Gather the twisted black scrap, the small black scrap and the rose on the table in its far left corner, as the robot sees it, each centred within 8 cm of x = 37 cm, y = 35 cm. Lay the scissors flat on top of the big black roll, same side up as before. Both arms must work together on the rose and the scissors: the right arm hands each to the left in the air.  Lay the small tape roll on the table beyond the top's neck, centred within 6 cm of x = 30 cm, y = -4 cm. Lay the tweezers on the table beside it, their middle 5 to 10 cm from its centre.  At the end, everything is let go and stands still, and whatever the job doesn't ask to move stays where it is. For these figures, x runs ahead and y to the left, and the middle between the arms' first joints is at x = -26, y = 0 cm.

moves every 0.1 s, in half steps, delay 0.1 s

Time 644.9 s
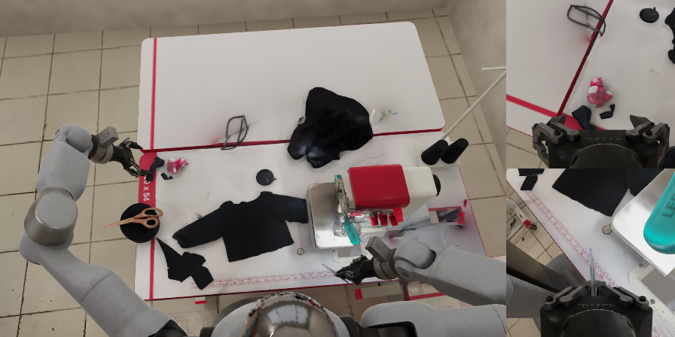C567 R556813289451587502556530577007e651690251 L409805386546587520540500408101e393693296

R374486507507502507493
R393482511507500507493
R406494540510494495493e474550654
R421494536507492493493e474528654
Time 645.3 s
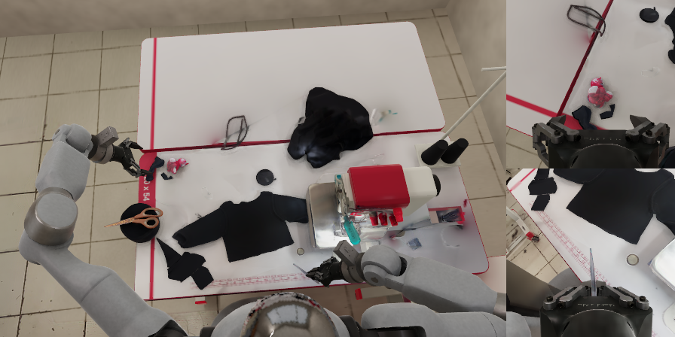C567 R539812291448585506557529577007e653716250 L409805386546587520540500408101e393693296

R398494565513486487493e441530727
R399498609520480476493e409496783
R407500651526472465493e376454813
R431506686532468458493e351400803
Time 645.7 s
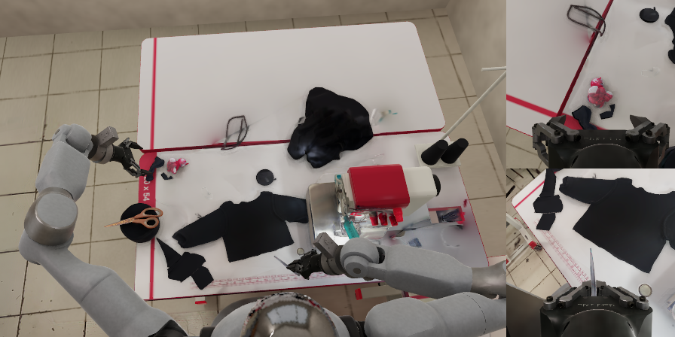C567 R523810298447585506555529578007e646721271 L409805386546587520540500408101e393693296

R452506710534468456493e337358763
R471506720530474463493e343348693
R479502703524480475493
R489514666510484483494
